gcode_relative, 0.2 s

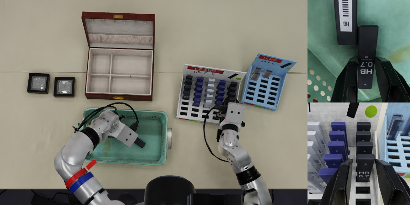R 379 -203 90, 92 -13 -36, -13 -99 1, 28. L 285 174 15, -1 -2 -100, -85 52 0, 19. Camera 1 35 1367, 28 1 -96, 3 -100 0

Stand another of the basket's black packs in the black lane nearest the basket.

T1 G91 G1 X-6.2 Y2.6 Z18.5 A0.1 B-0.5 C0.1 S27.0
T2 G91 G1 X-0.2 Y0.0 Z23.8 A0.2 B-0.2 C-0.3 S6.3
